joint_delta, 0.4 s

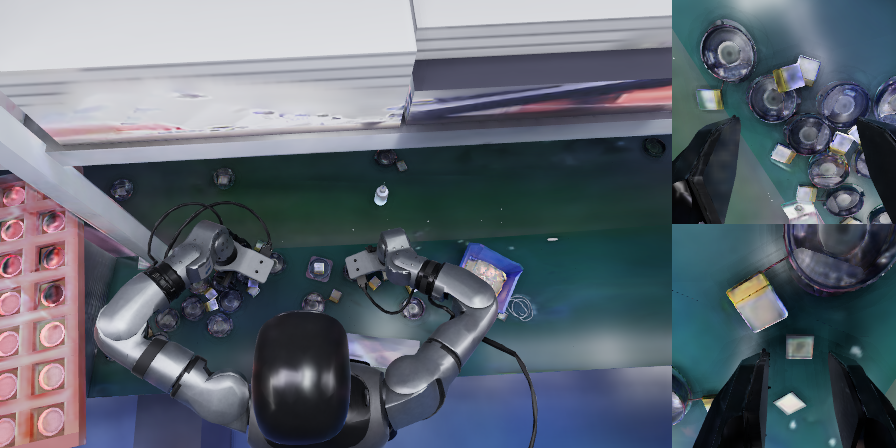R joints -66 -55 71 -11 -1 46 68, 266 -147 17, -1 0 -100, 98 20 -1, 33. L joints -110 78 -106 -15 -24 16 -67, 254 159 102, -6 -12 -99, -91 41 1, 65. Camera 6 -29 1000, 36 -1 -93, -4 -100 0

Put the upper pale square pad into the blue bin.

R510511506516495489490499 L500500500500500500500501
